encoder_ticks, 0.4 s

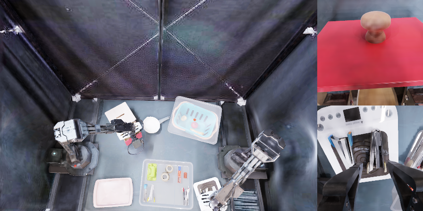R joints 48 -8 37 -1 60 -49, -199 -280 85, 0 0 -100, -13 99 0, 39. L joints 23 9 32 15 53 69, 173 188 32, 17 12 -98, -56 83 0, 31. Camera -222 1 1250, 44 0 -90, 2 -100 1
2592,1957,2475,2035,2726,1494,39,2308,2149,2407,2216,2647,2832,31

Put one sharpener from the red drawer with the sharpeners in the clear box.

2592,1957,2475,2035,2726,1494,40,2309,2152,2408,2219,2646,2829,0
